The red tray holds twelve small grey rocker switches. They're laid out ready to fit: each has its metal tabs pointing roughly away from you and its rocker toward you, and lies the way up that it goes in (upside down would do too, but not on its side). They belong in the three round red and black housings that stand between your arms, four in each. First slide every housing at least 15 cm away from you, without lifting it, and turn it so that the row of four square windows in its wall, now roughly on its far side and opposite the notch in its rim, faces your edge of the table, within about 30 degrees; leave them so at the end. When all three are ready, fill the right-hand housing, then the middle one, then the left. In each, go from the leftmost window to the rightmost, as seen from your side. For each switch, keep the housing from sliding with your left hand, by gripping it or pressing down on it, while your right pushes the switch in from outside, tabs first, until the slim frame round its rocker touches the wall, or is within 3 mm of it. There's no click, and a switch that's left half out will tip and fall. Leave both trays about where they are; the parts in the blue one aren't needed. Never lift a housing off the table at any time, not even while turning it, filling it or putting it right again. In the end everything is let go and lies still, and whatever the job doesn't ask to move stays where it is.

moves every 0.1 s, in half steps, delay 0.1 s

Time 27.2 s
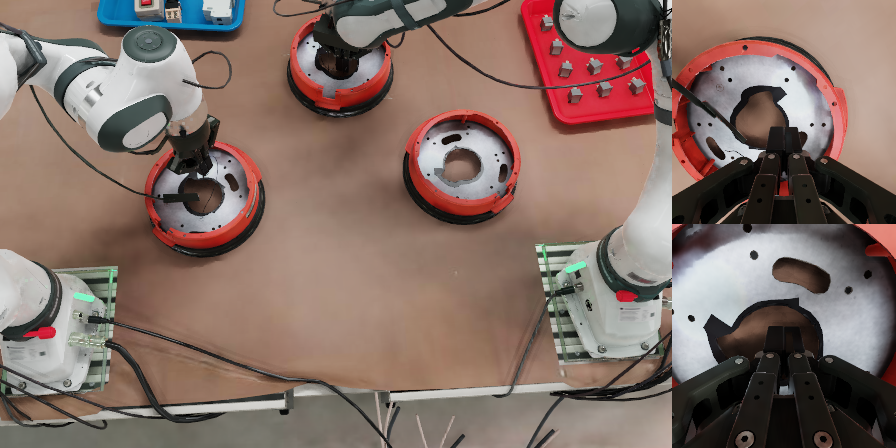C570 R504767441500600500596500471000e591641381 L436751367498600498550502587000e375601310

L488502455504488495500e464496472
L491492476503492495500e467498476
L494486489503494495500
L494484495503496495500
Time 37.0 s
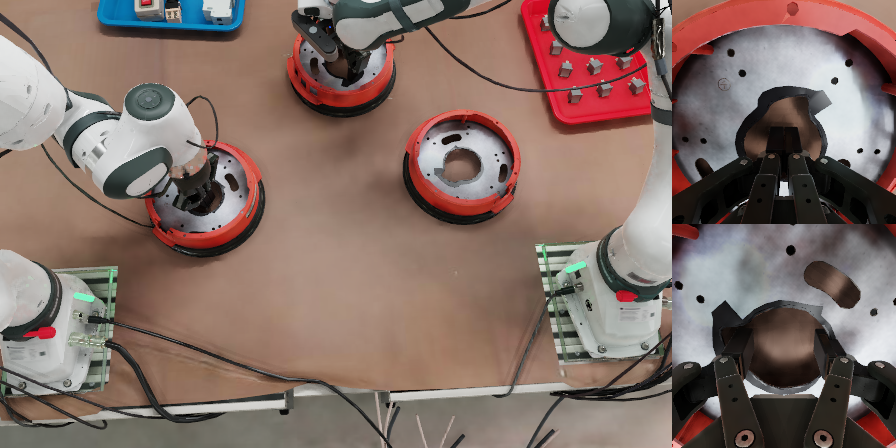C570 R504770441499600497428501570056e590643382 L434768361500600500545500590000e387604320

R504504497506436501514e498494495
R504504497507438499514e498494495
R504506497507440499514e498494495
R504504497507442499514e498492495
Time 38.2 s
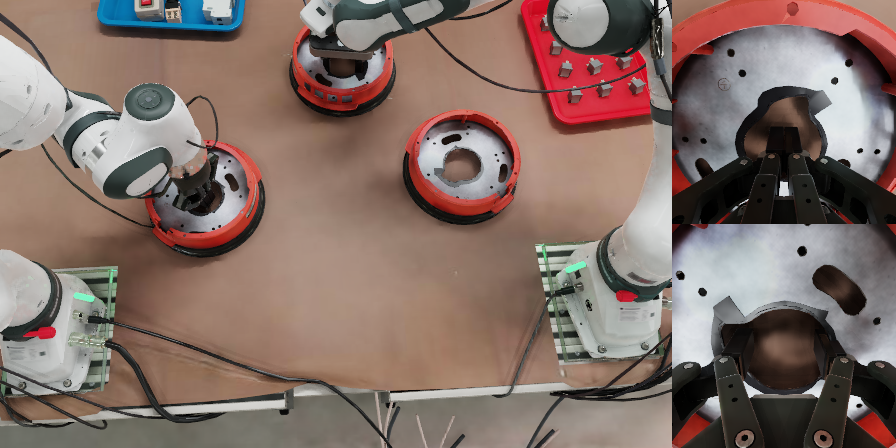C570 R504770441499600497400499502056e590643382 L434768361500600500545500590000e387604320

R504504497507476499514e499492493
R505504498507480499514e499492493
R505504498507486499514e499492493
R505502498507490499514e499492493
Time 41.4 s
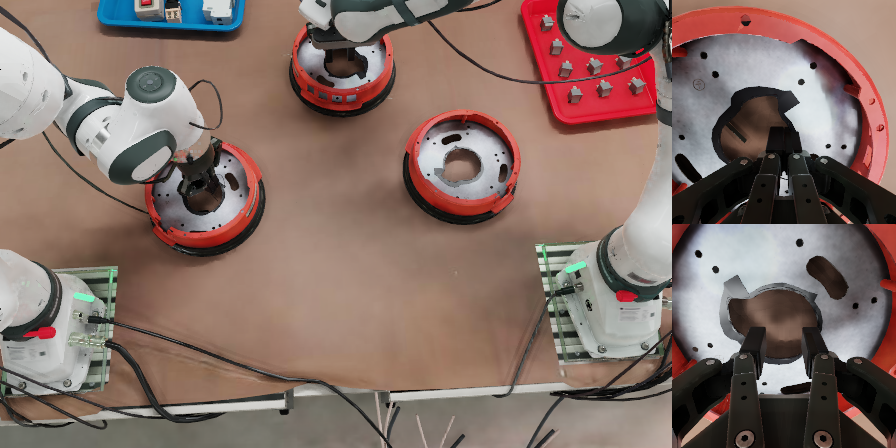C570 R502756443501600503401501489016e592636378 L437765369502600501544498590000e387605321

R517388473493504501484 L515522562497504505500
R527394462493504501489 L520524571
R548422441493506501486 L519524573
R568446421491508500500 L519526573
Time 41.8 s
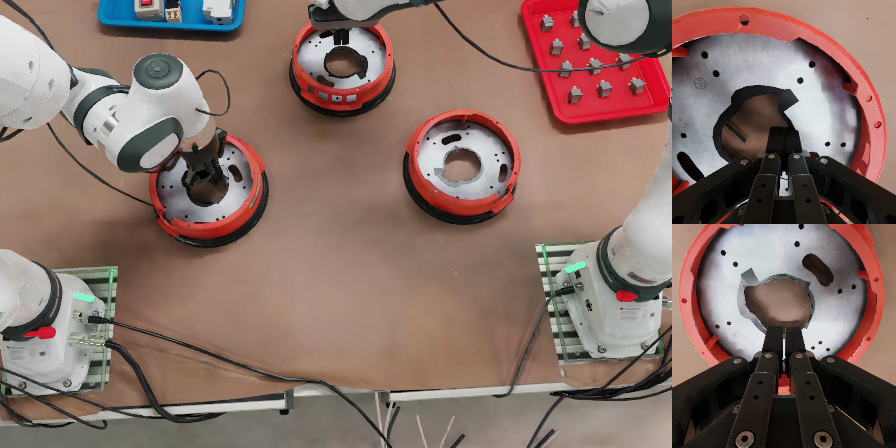C570 R503744442500600503401500490002e595630374 L439764375502600501544499590000e388606323

R579464411491508500500 L518526566
R584476407493510501500 L515528562
R584480407496510503500 L515528562
R583482408496512503500 L516526560
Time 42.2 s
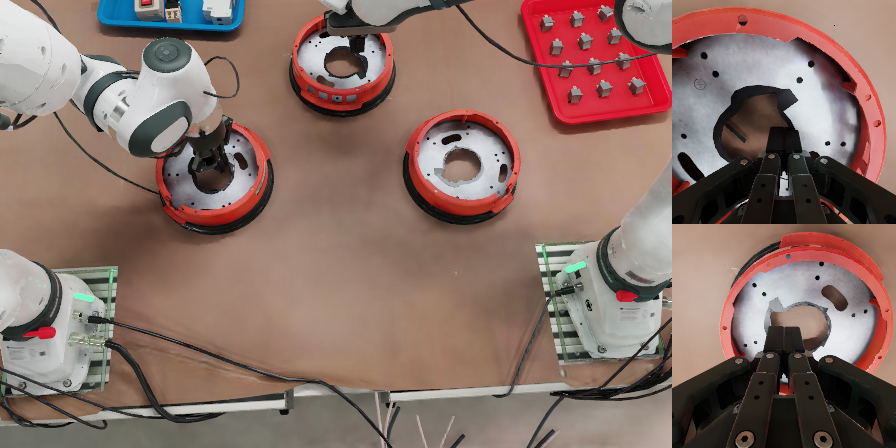C570 R513742432501600501400502491000e601621368 L441765381502600501544499590000e390607326

R583480408498514504500 L515526562
R583480408498514504500 L515526562
R581478412498516504500 L515526562
R581478412499516502500 L515528562
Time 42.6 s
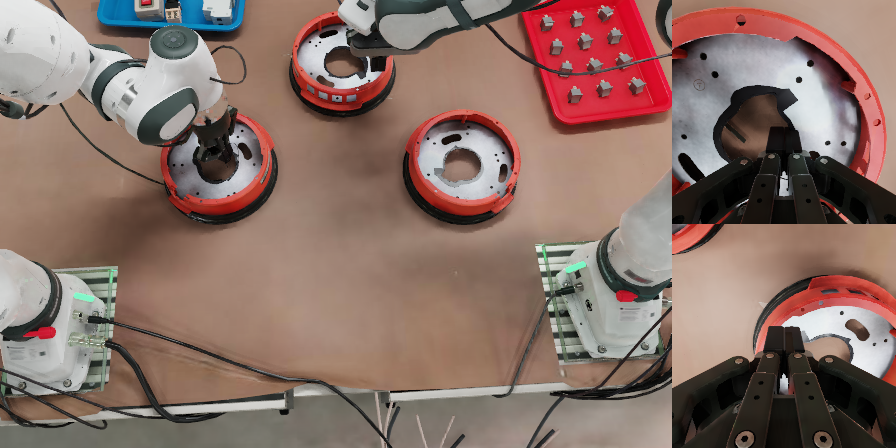C570 R524742421501600500400501494000e606614359 L443764387501600501544499590000e392608329

R580478414499514502500 L515528562
R578480418501514503500 L516528560
R578480419501514503500 L515528562
R579480420501514503500 L515528562
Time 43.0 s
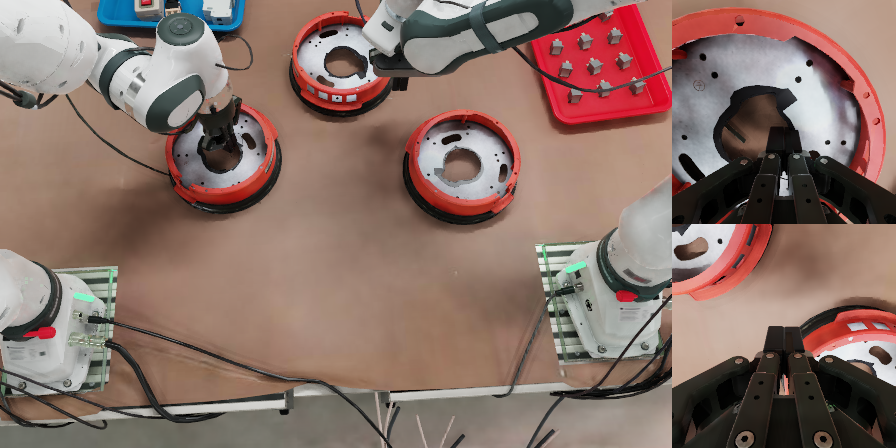C570 R534743410502600499400502499000e611608348 L445764392501600501544499590000e394610332

R579480422501512503500 L515528562
R578478424503510504500 L515530562
R578478424503510504500 L515530562
R577478426503510504500 L516530560
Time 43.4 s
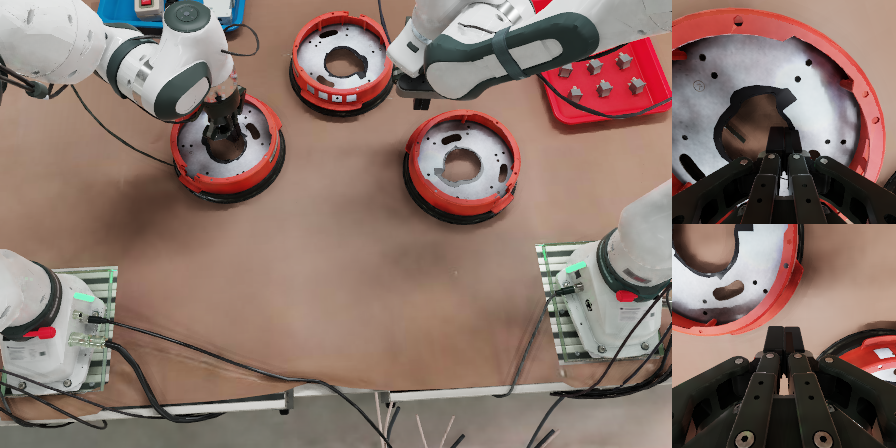C570 R545743399502600498400502503000e616604336 L447764398501600500544499590000e395612334

R575480425505510504500 L516530560
R573480424505510504500 L516530560
R571480425505510504500 L516530560
R570482427505508504500 L516530565
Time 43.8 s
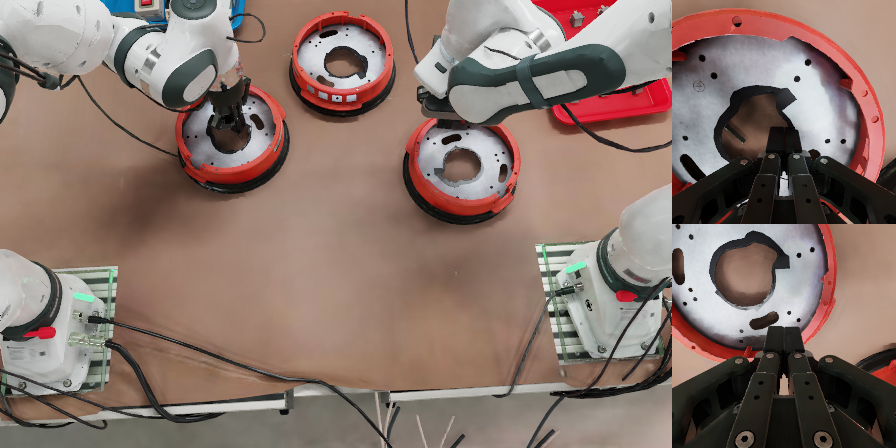C570 R555743389502600498400502508000e621602323 L449764403501600500544499590000e397613337

R569484429505508504500 L516530565
R551506447505508504500 L515532562
R534524465504506506500 L513532557
R516524481504504506500 L510534544
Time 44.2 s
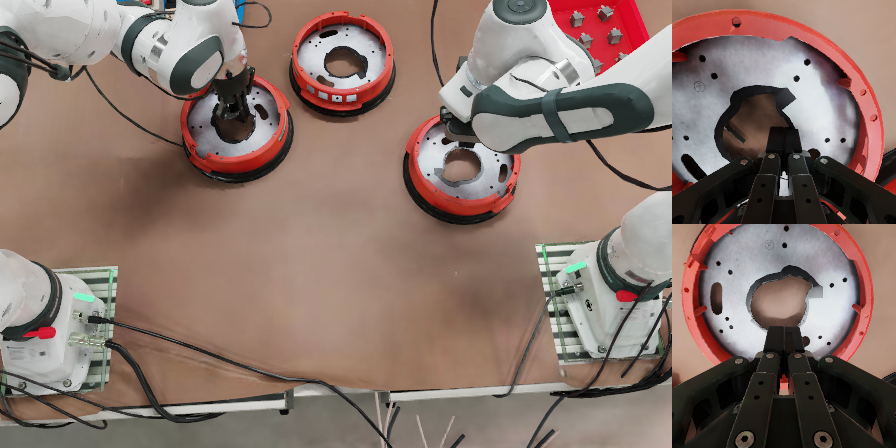C570 R565745381503600499401503510000e625602312 L451764409501600500544499590000e398615340

R501516487501504507500 L506532534
R493504492499504506500 L503532526
R486496493497504505500 L499530515
R483494494497502505500 L497528507
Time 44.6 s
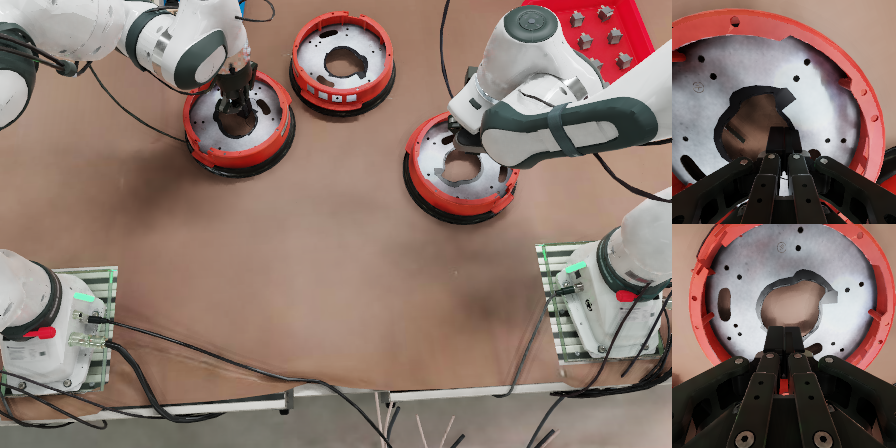C570 R567747380502600501401502510000e626602311 L451764411501600500544499590000e399616341

R483494494497502505500 L495526497
R483494494497502505500 L492524489
R486494496 L490524489
R490494498 L488522483
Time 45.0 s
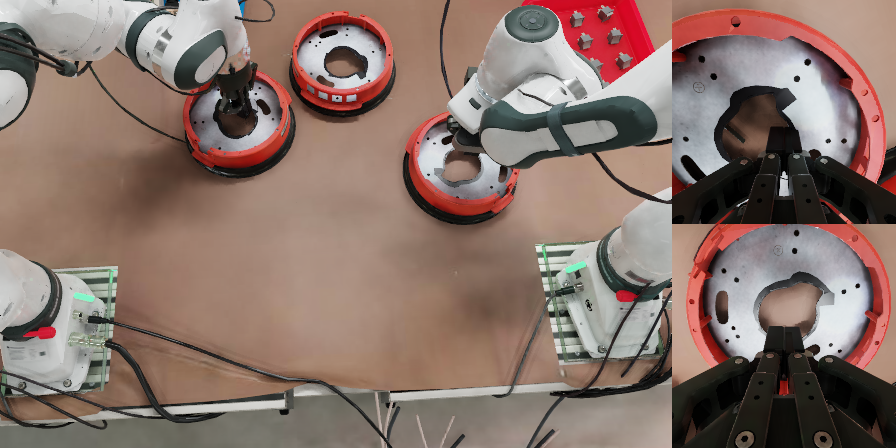C570 R566747379501600500401501511000e626602311 L451765410501600500544500590000e399616341

R493494501 L490520480
R496496500 L491516478
L493514481
L492510479
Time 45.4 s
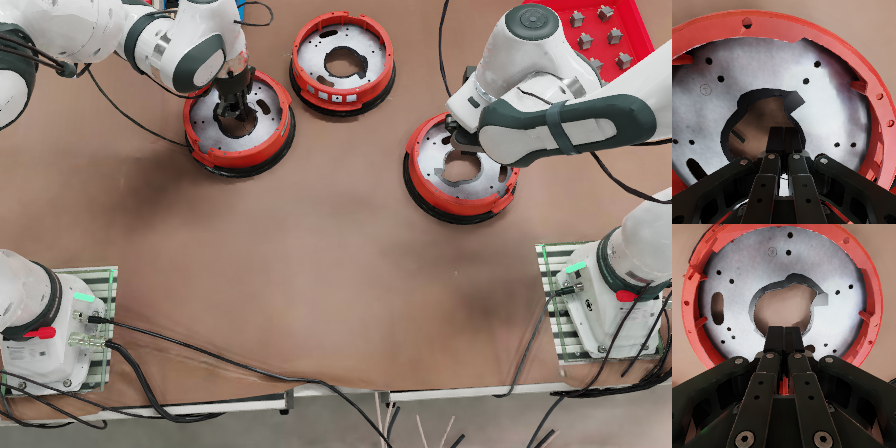C570 R565747379500600500401500511000e626602311 L450766409500600499544500590000e399616341

L493508477
L491508476
L494510480
L496510485
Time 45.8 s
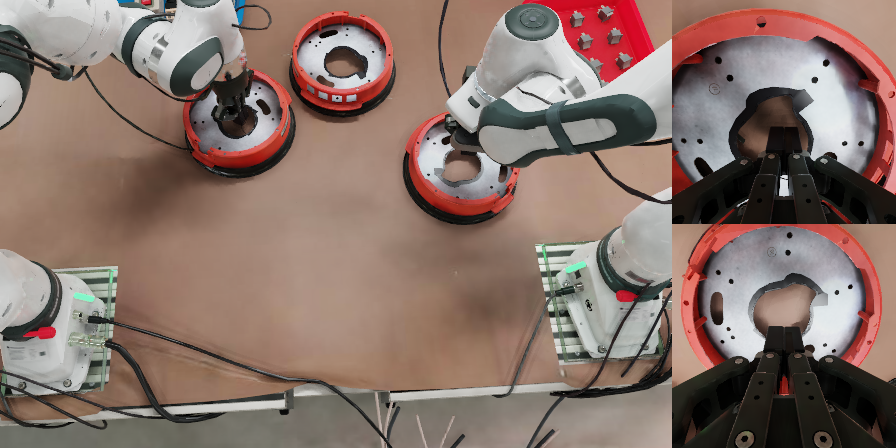C570 R565747379500600500401500511000e626602311 L449765407500600499545500589000e398615340

L497512488
L498512490
L499512493
L499512493
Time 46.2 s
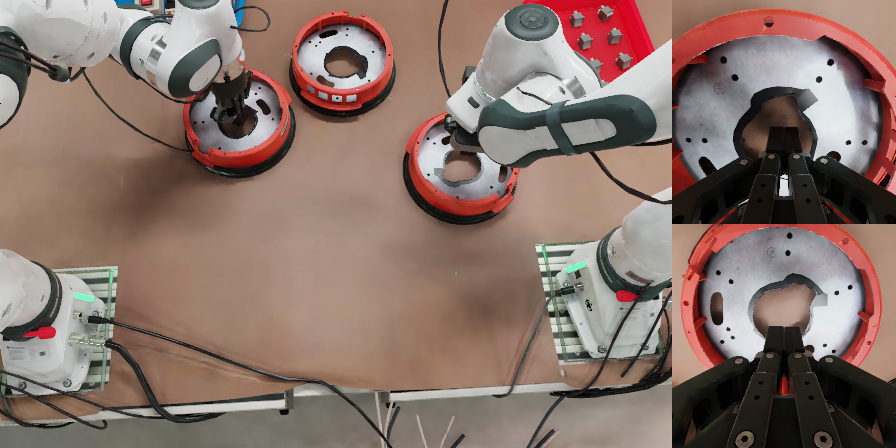C570 R565747379500600500401500511000e626602311 L449765406500600499545500589000e398615339

L498512495
L496510498
L497508501
L498506504
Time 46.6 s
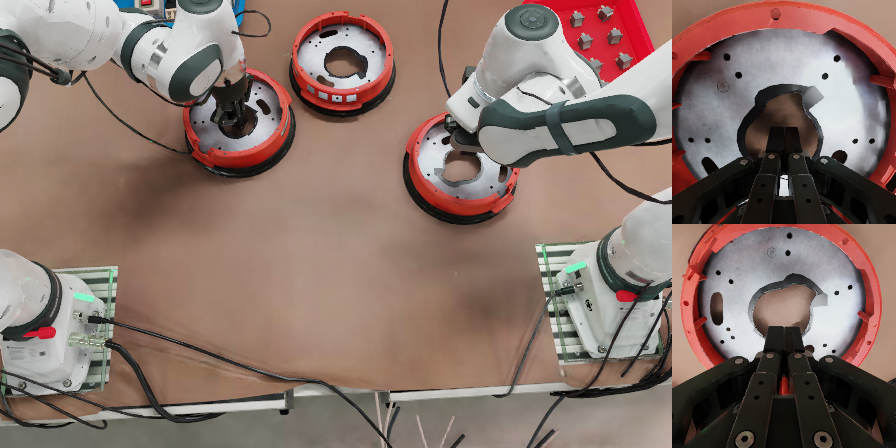C570 R565747379500600500401500511000e626602311 L449766405500600500546500589000e398615339

L500506504
L501504503
L503504504
L504506502
L504506502
L504504502
L503504504
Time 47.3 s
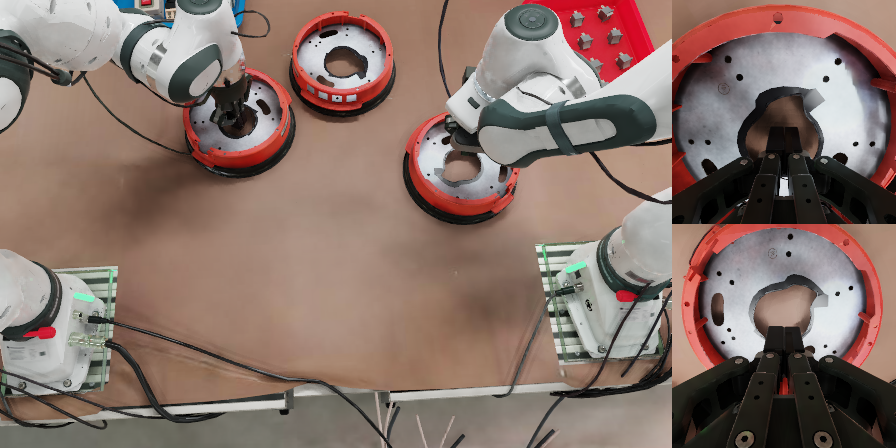C570 R565747379500600499401500511000e626602311 L448766405500600500545500589000e399615339

L503502504
L503502504
L503500504
L503500504
hold
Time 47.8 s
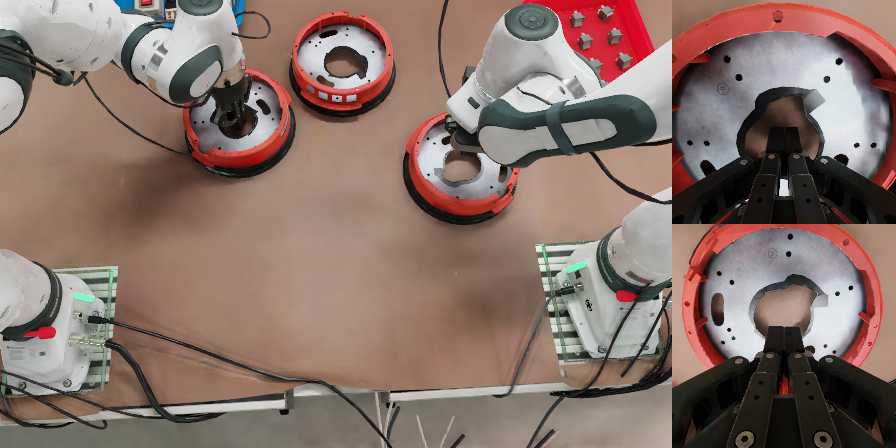C570 R565747379500600499401500511000e626602311 L449767405500600500545500589000e399615339

hold
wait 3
R502518501
R502536501
R502554501
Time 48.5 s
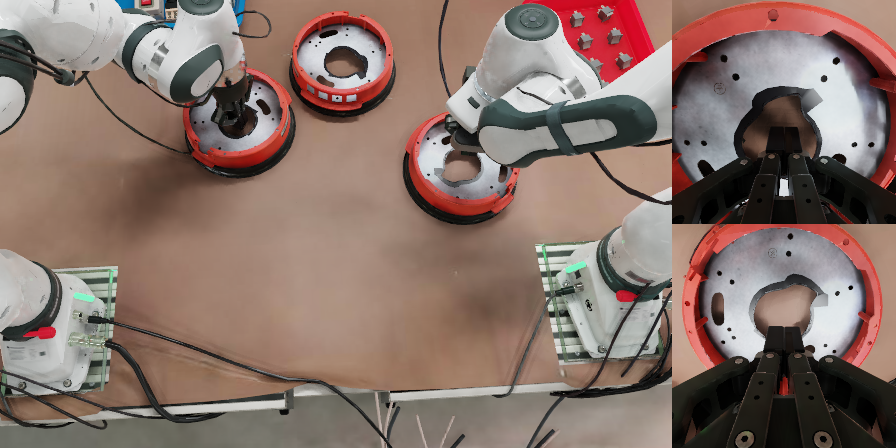C570 R565747379500600499401500511000e625602312 L449767406500600500545500589000e399615339

R498570504
R496576503
R492578503
R491568505
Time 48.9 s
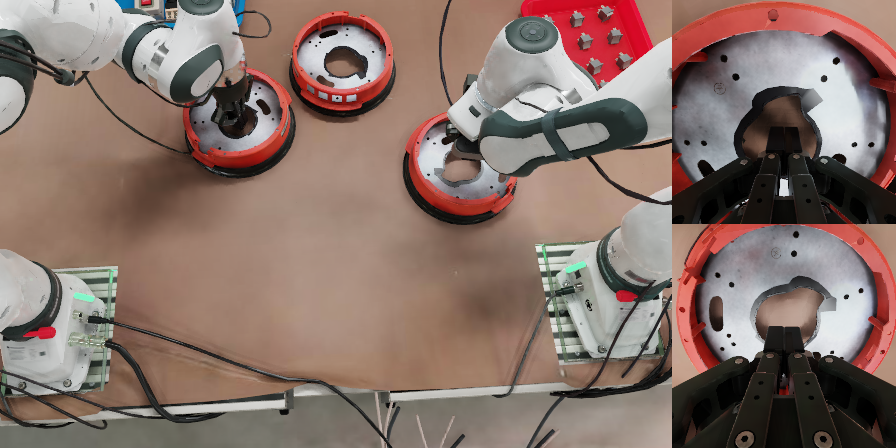C570 R566753379500600500401500511000e623602316 L449767406500600500545500589000e399615339

R489560504
R489552504
R488546503
R487544505
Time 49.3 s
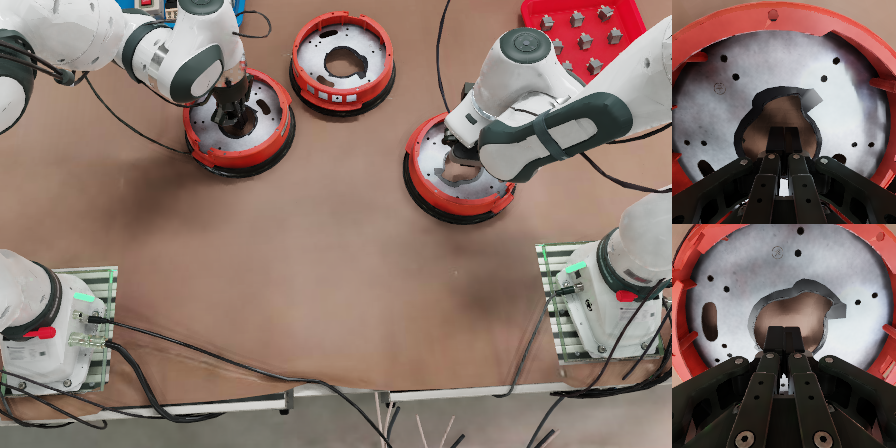C570 R567759379501600500401501512000e619602324 L449767406500600500545500589000e399615339

R486544502
R486544502
R484544501
R483540499
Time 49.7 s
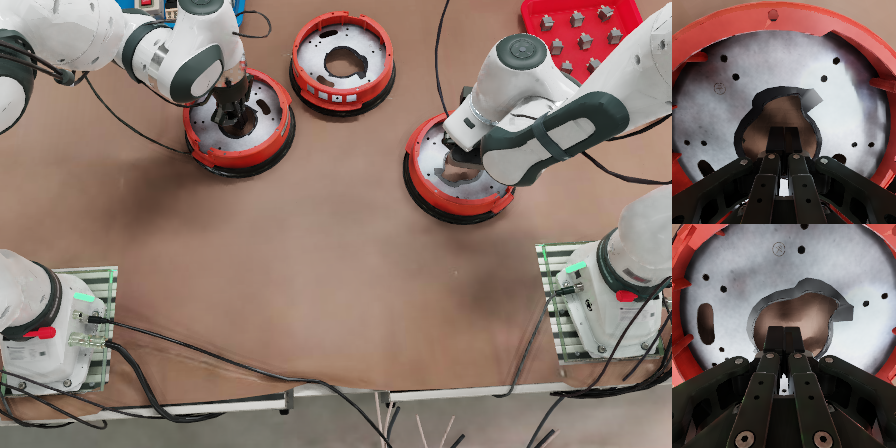C570 R567762379501600501401501512000e618602328 L449767406500600500545500589000e399615339

R481538498
R480538500
R478536499
R478532499
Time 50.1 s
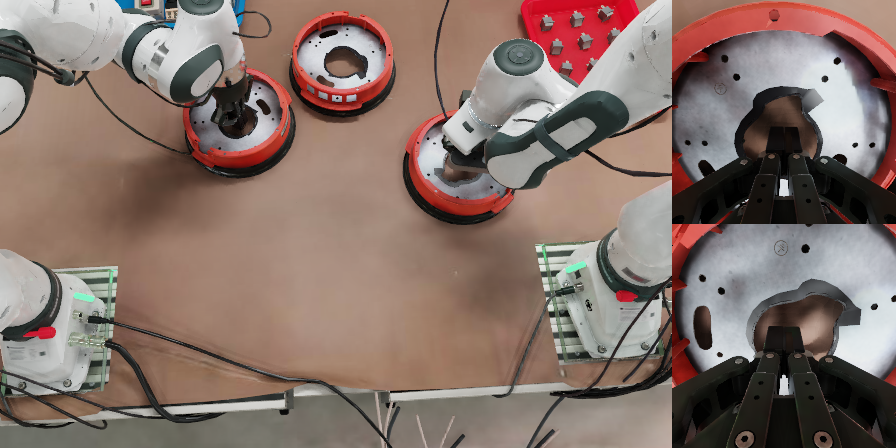C570 R567765380502600501401502511000e616603332 L449767405500600500545500589000e399615339

R478526499
R478522499
R480520500
R480520500
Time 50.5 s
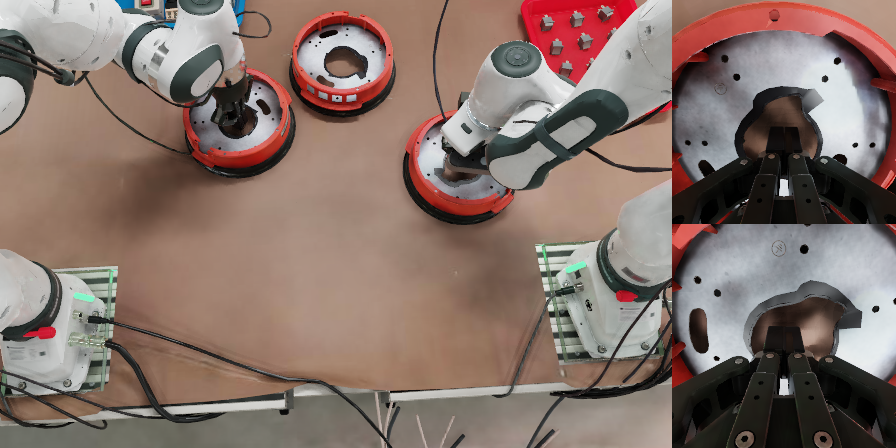C570 R567765380501600501401501512000e616603335 L449767405500600500545500589000e399615339

R486520498
R492518494
R496514494
R499508497
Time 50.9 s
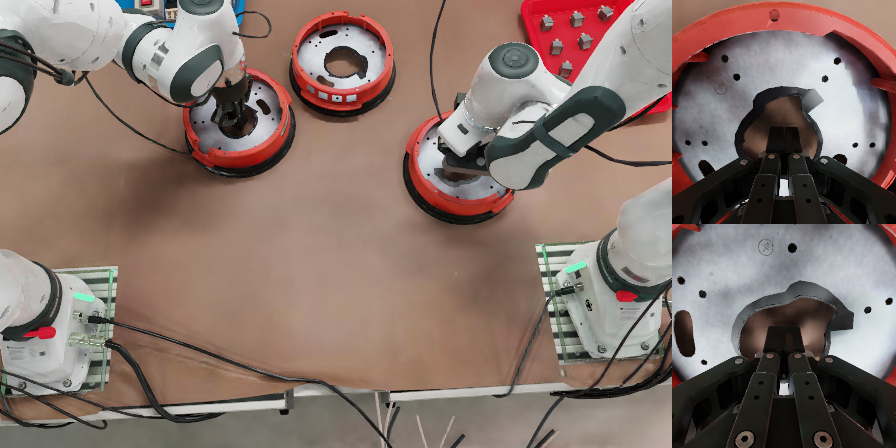C570 R565768379500600500401500512000e615604338 L449767405500600500545500589000e399615339

hold
R502496501
R502494501
R504494500
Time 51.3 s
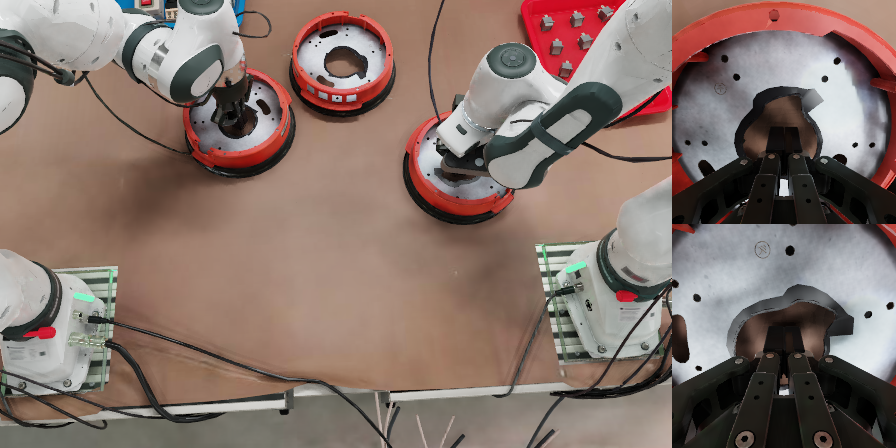C570 R564768380500600499401500511000e615605340 L449767405500600500545500589000e399615339

R504494500
R504494500
R504494500
R504494500
R504494500
R504494500
R504494500
R504496497
R504498495
R504500495
R503500495
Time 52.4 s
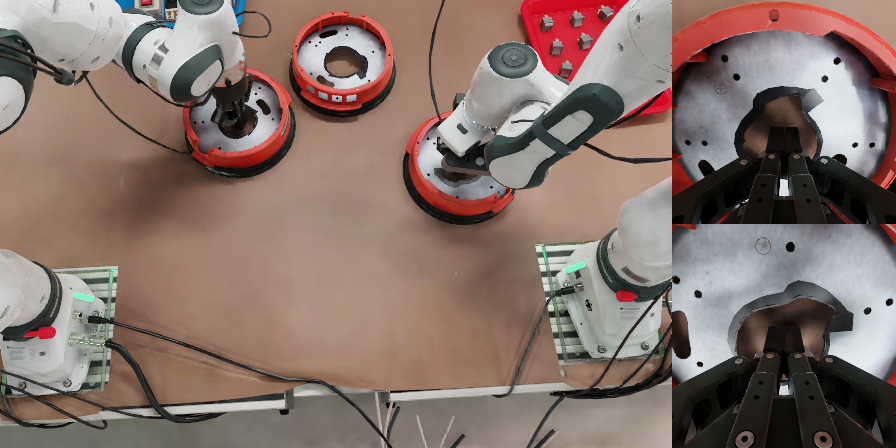C570 R565768380500600500401500511000e615604339 L449767405500600500545500589000e399615339

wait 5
R498500508
R499500517
R500498529
R498498541
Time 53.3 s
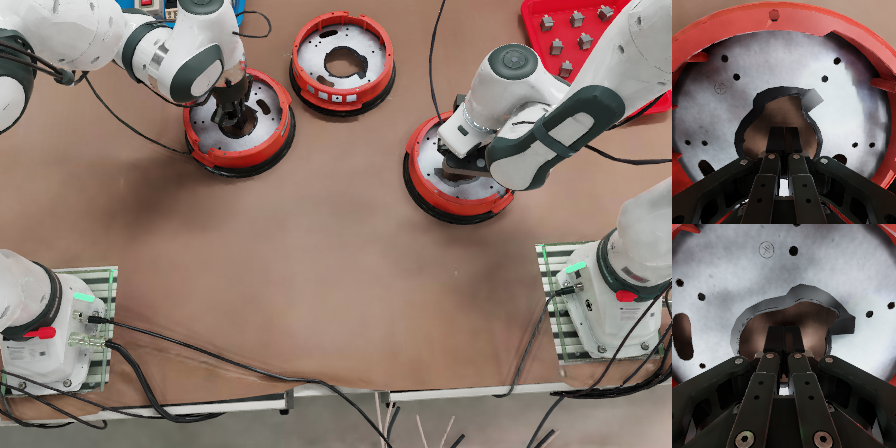C570 R565768380500600500401500511000e615604339 L449767405500600500545500589000e399615339

R498498552
R499500559
R499504564
R499508568
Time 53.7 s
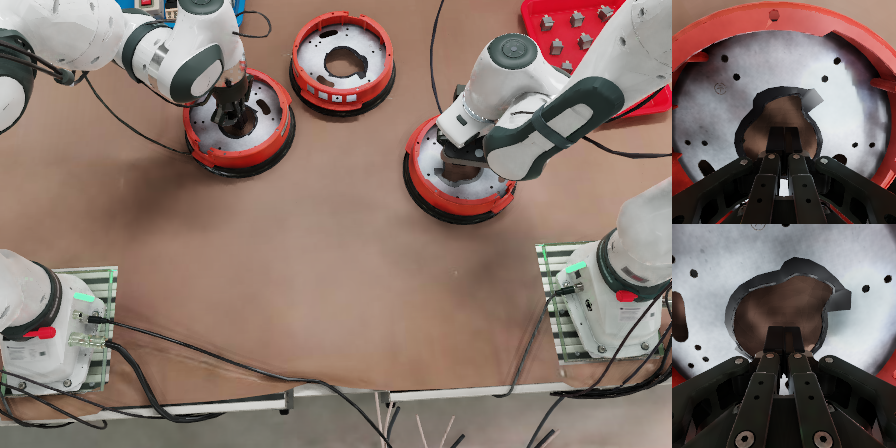C570 R565766386500600501401500513000e615604340 L449767405500600500545500589000e399615339

R498514570
R496518573496496500500
R495522577495496502500
R493524581495496502500
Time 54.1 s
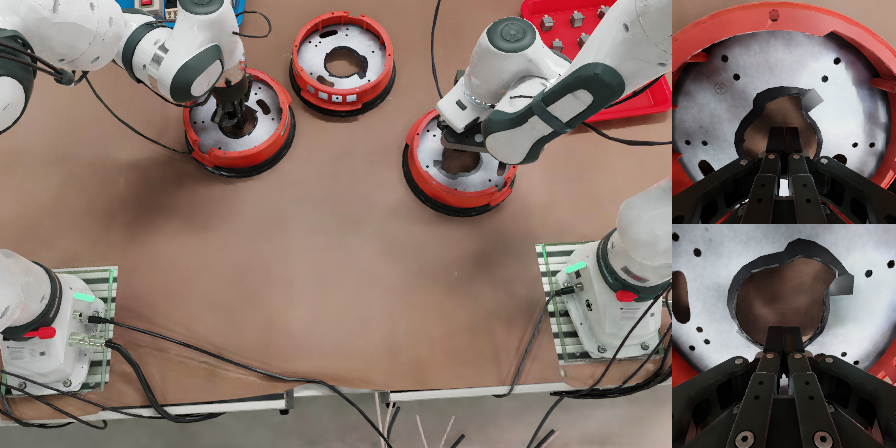C570 R565765394501600502401501514000e616605343 L449767405500600500545500589000e399615339

R493526581495496502500
R493526581495496502500
R495526582495496502500
R497526582495494502500
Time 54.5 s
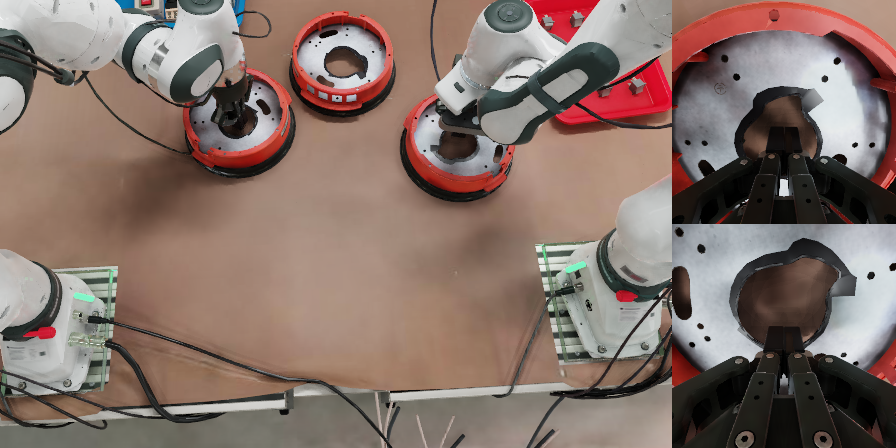C570 R565765402501600502401500514000e616606348 L449767405500600500545500589000e399615339

R497526582495494502500
R498528583496494500500
R498528585496496500500
R499530586
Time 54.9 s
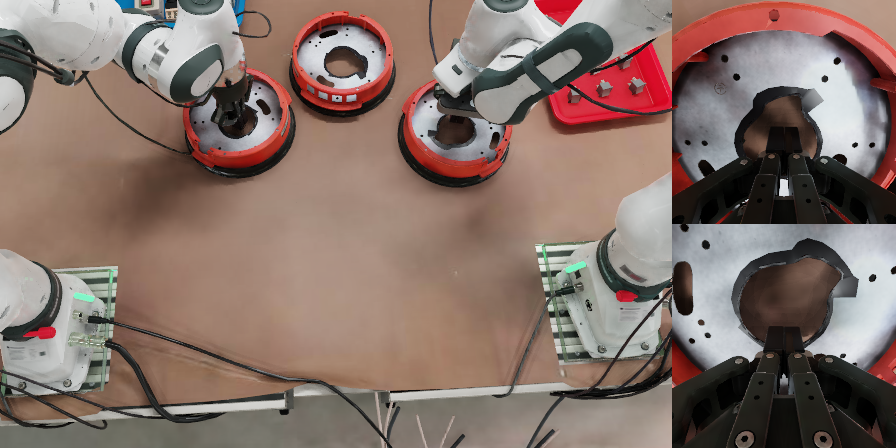C570 R564764410501600501401501514000e616608352 L449767405500600500545500589000e399615339

R499530586497496501500
R501530587497494501500
R502530585497494501500
R505530584497494501500
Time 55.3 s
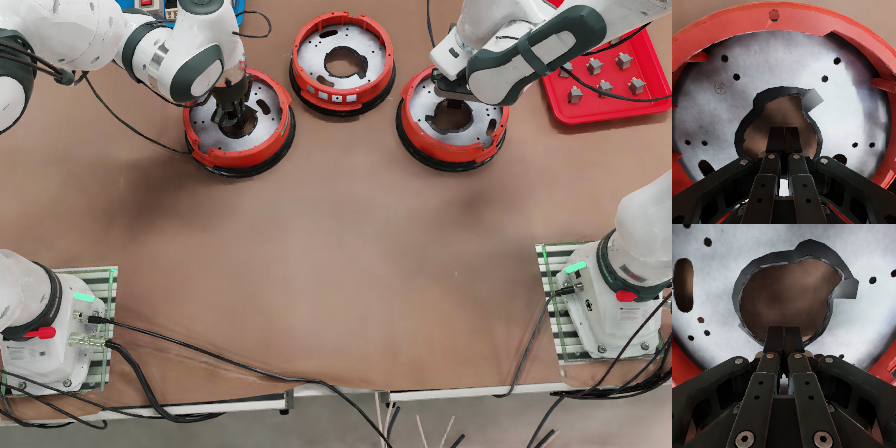C570 R563764418500600501401500514000e616610357 L449767405500600500545500589000e399615339

R504532581497496501500
R505532578
R507532570496496500500
R508534563496494500500
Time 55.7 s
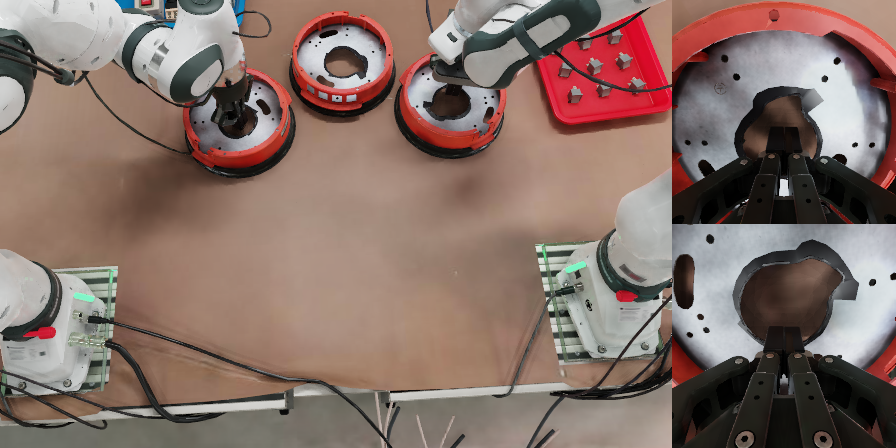C570 R563764426500600501401500514000e616612361 L449767405500600500545500589000e399615339

R509534551496494500500
R509534542
R510532525
R510530511
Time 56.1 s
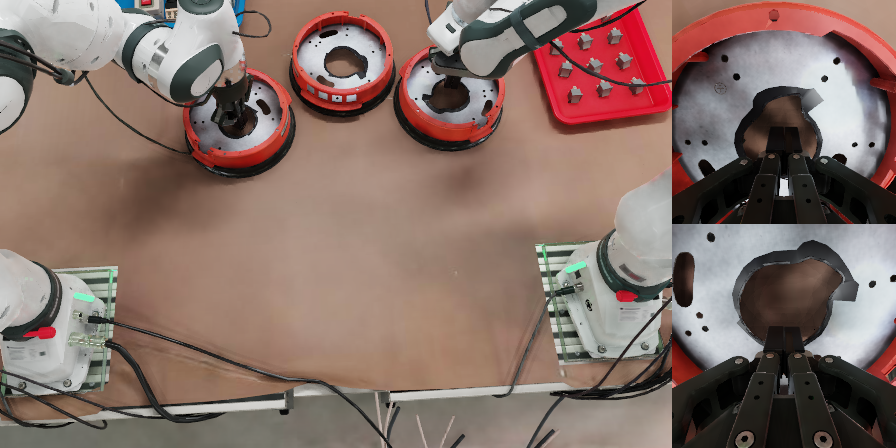C570 R563764429500600501401500513000e616613363 L449767405500600500545500589000e399615339

R513526501
R512526493
R512526493
R512524488
R513520486
R511518485
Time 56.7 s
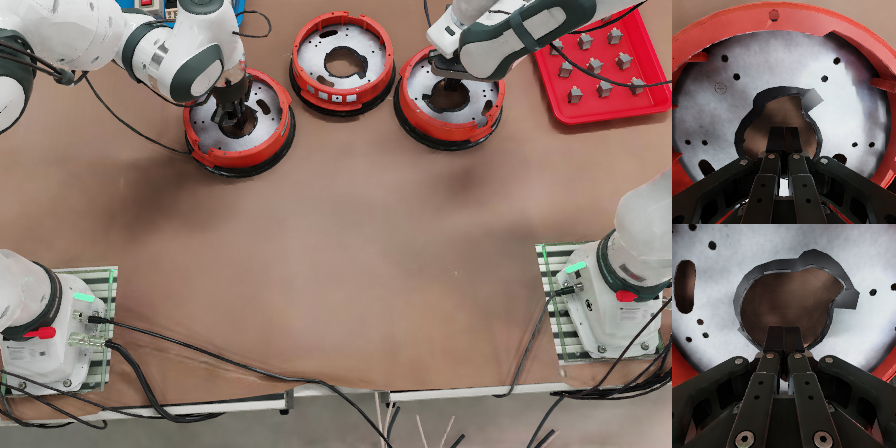C570 R562765426501600499401501512000e616613363 L449767405500600500545500589000e399615339

R511516490
R514512489
R514510489
R513508486
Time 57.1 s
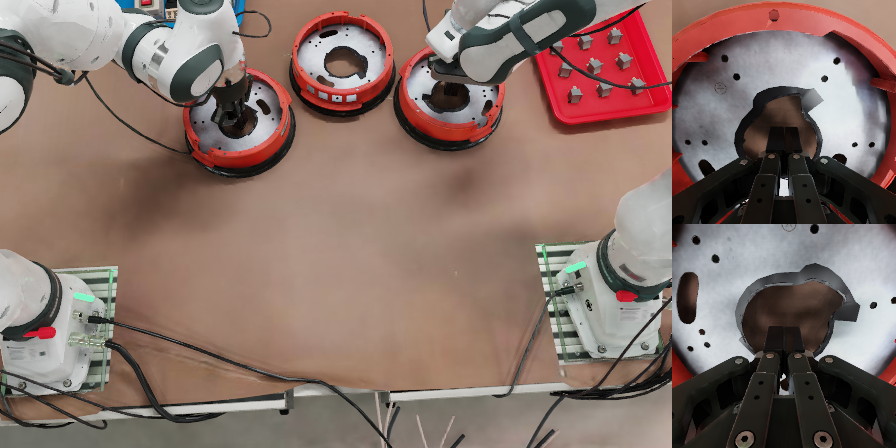C570 R563765424501600499401501512000e616613362 L449767405500600500545500589000e399615339

R513510491
R511510496
R511512501
R510512502
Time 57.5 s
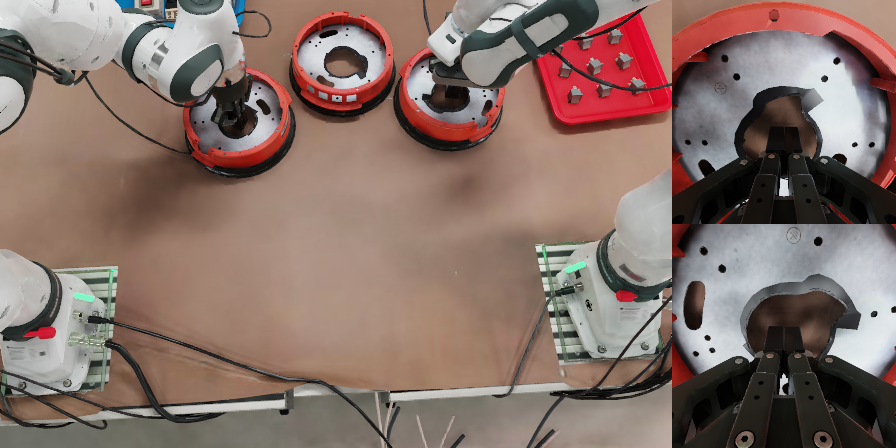C570 R563765423501600499401501511000e616612361 L449767405500600500545500589000e399615339

R510514502
R510514502
R510512502
R507510503
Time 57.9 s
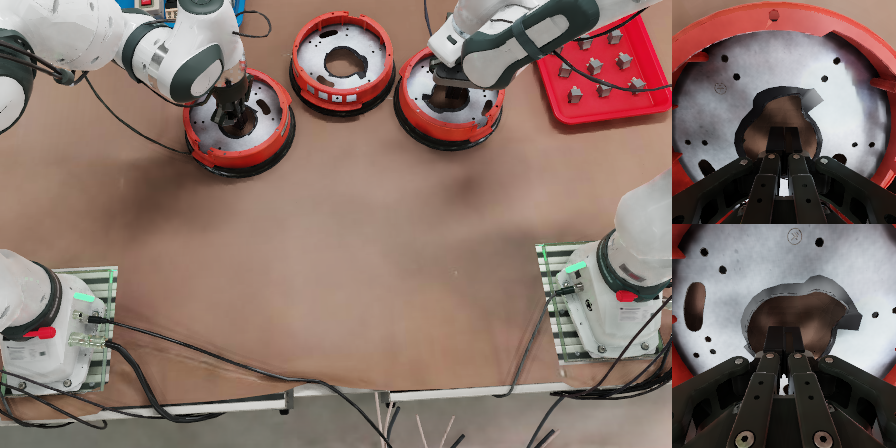C570 R564766423500600499401501512000e616612361 L449767405500600500545500589000e399615339

R505508504
R500506504
R496506503
R495506502
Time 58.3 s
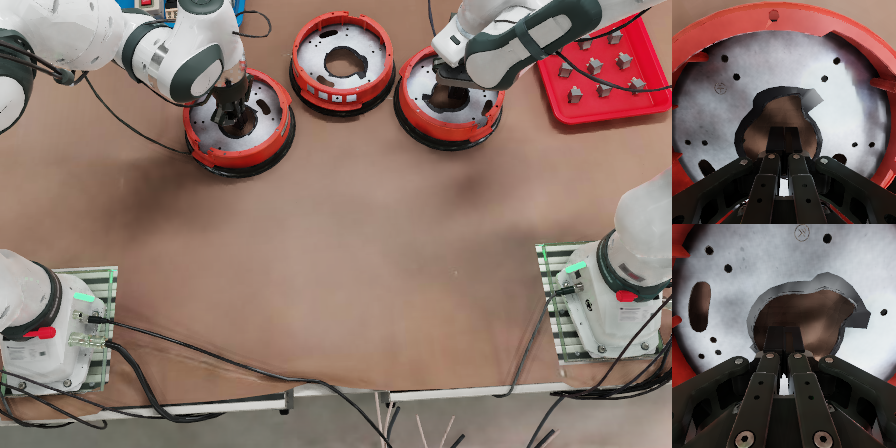C570 R565766423500600500401500512000e616612361 L449767405500600500545500589000e399615339

R495506502
R496506503
R496506503
R496504503
R496502503
R497500505
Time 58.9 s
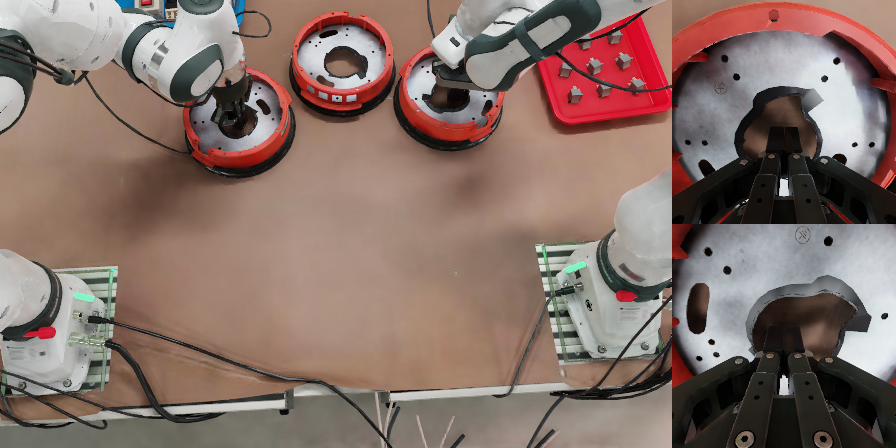C570 R564767423500600499401500511000e616612362 L449767405500600500545500589000e399615339

R497498505
R498498504
hold
hold
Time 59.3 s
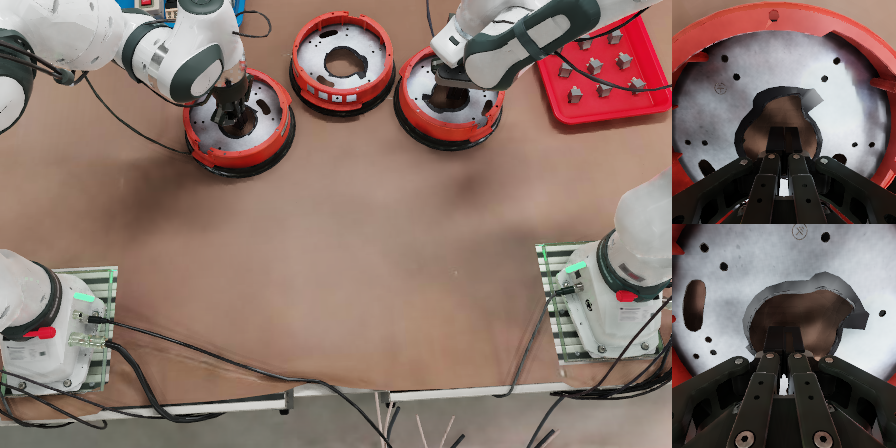C570 R564767423500600500401500511000e616613362 L449767405500600500545500589000e399615339

R503504499500500500540 L500504500500500500540
R503508499500500500540 L500508500500500500540
R503508499500500500540 L500508500500500500540
R502506501500502500540 L500508500500500500540
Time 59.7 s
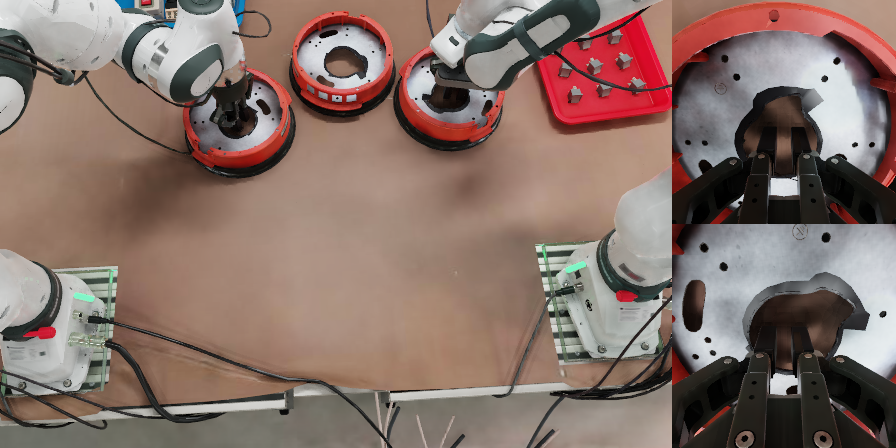C570 R564767423500600499401500511025e616613363 L449767405500600500545501589028e399615339

R501502503500502500540 L500508500501500498540
R501502503500502500533 L502508501501500498530
R504500500501502498521 L504506502501500498518
R504498502503502499514 L503506504501500498514
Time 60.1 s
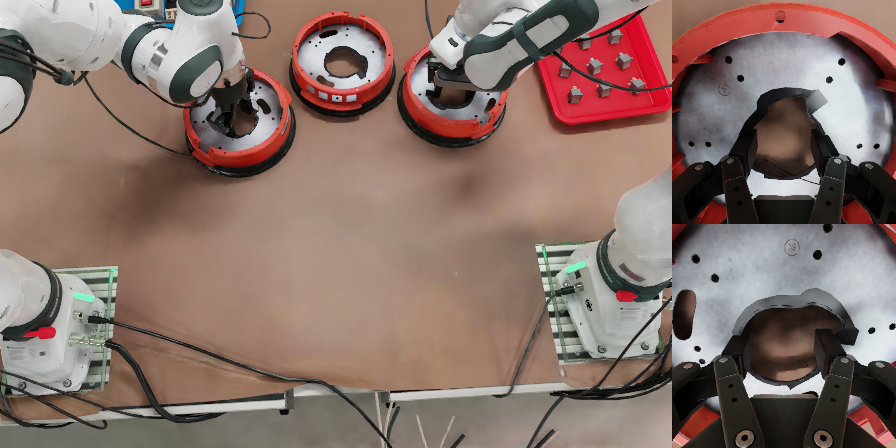C570 R564768423500600499401500511056e616613363 L448767405499600499545501589056e399615339

R504498502503502499514 L503506504501500498514
R504498502503502499514 L503506504501500498514
R504498502501502498514 L503506504501500498514
R504498502500504500514e499498497 L503506504501500498514
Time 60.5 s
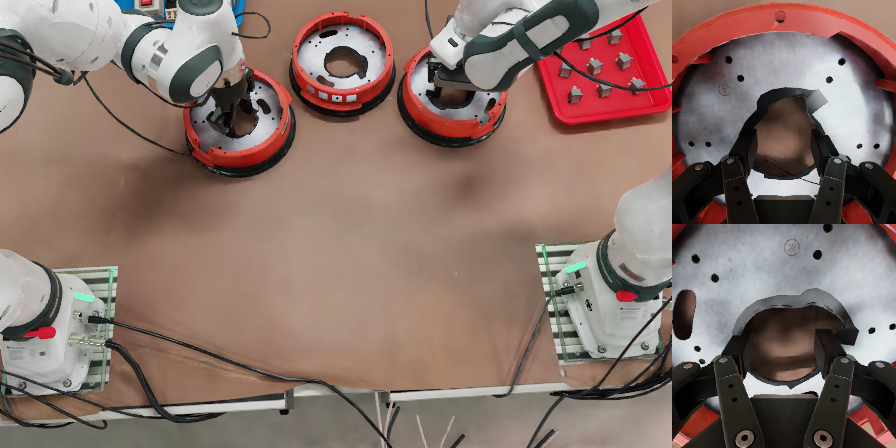C570 R564768423500600499401500511056e616613363 L448767405500600499545501589056e399615339

R502498501500506500514e499498497 L503506504501500498514
R503498499500508500514e499498497 L503506504501500498514
R501498498500512500514e499498497 L503506504501500498514
R499498497500516500514e499498497 L503506504503500499514
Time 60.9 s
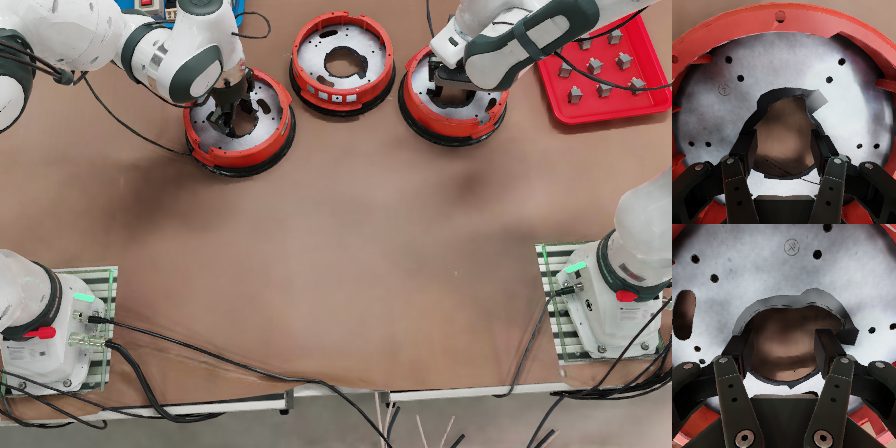C570 R564768424500600499401500514056e616613363 L448767405500600499545501589056e399615339

R497498496500522500514e499498497 L503506504503500499514
R496498494500526500514e499498497 L503506504503500499514
R494498493500530500514e499498497 L503506504503500499514
R494498493499532502514e499498497 L503506504503500499514
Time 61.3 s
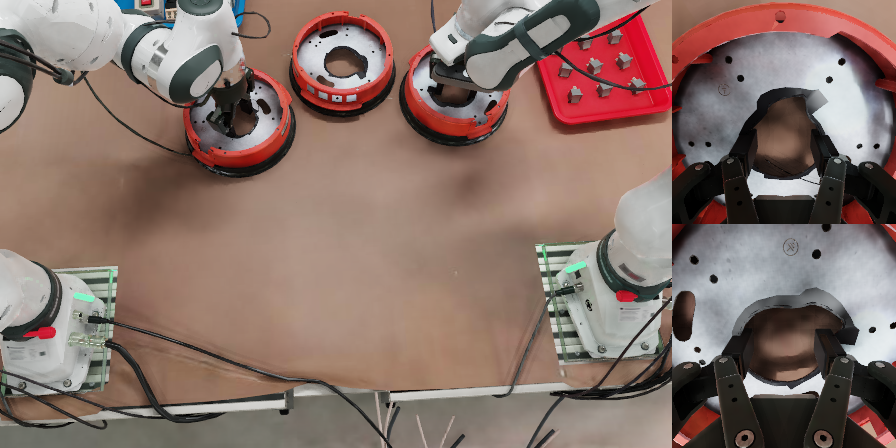C570 R565768424500600500403500526056e616613363 L448767405500600499545501589056e399615339

R493500492499536502514e499498497 L503506504503500499514
R493500492499540502514e499500497 L503506504503500499514
R493500492499546502514e499500497 L503506504503500499514
R491500491499548502514e498500499 L503506504503500499514
